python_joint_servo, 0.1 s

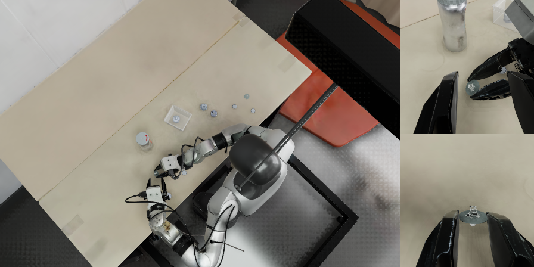R joints -61 5 65 23 46 24 -7, 258 220 42, 35 83 -44, 92 -39 0, 22. L joints 41 59 40 -24 -56 15 -42, 225 244 120, 76 -52 -38, -56 -83 2, 39. Camera -24 255 1392, 21 -19 -96, -67 -74 0
right.servo_j([-1.057, 0.079, 1.138, 0.398, 0.808, 0.413, -0.130])
right.gripper.move(0.022)
left.servo_j([0.708, 1.032, 0.698, -0.421, -0.973, 0.258, -0.740])
left.gripper.move(0.039)

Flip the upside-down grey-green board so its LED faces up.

right.servo_j([-1.110, 0.036, 1.105, 0.272, 0.913, 0.631, -0.198])
right.gripper.move(0.000)
left.gripper.move(0.040)
